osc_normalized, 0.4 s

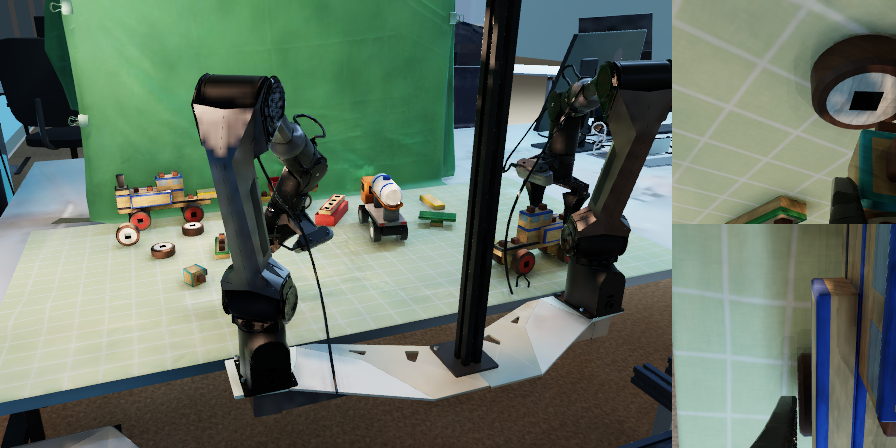R 174 -354 111, 0 -1 -100, 99 11 0, 83. L 248 241 79, 42 26 -87, -51 86 1, 32. Camera -689 424 499, 88 -31 -36, -33 -94 0

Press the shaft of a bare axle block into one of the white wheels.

[0.000, 0.000, 0.000, 0.000, 0.000, 0.000, -0.67, -0.004, -0.001, -0.008, 0.000, 0.000, 0.000, 0.62]
